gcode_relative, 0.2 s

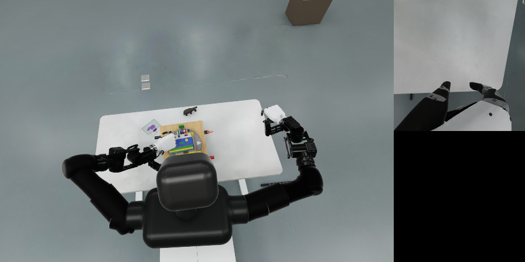R 489 -446 174, 28 23 -93, 94 15 32, 30, tips -3 141 199, -2 174 212, -20 118 166, -41 123 160, -62 131 156. L 408 98 140, 59 6 -80, 10 -99 1, 2, tips 14 127 198, 15 152 213, 27 115 170, 49 119 164, 70 124 158. Camera -108 -35 1151, 49 -3 -87, -8 -100 -1

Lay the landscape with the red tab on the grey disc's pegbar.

T1 G91 G1 X0.0 Y0.0 Z0.0 A0.0 B0.0 C0.0 S29.5
T2 G91 G1 X1.5 Y-0.7 Z-1.9 A0.0 B0.0 C0.0 S0.0
